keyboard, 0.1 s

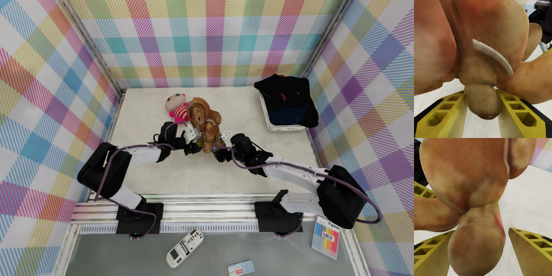R 66 733 379, -48 62 62, 78 -2 63, 79. L -38 746 410, 84 45 32, 36 -2 -93, 39. Camera 849, -1 87 50, 100 1 0

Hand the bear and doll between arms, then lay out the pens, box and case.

R> d2 r3 s4 L> x39
